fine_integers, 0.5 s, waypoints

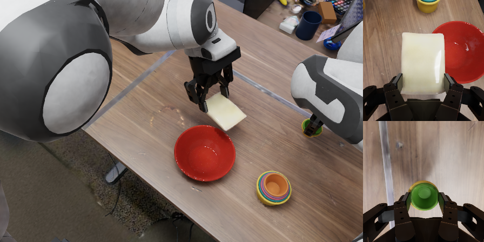R 680 -16 90, 0 -2 -100, -100 1 0, 46. L 556 225 123, -11 -41 -90, -97 24 1, 63. Camera 139 20 782, 41 31 -86, 62 -79 1
68024,-1620,9024,21995,-22196,168,4598,55562,22532,12302,17026,-21753,3700,6307

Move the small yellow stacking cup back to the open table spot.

68237,-12193,5574,22247,-22213,-50,3439,44003,20558,12175,22245,-17392,4883,4500
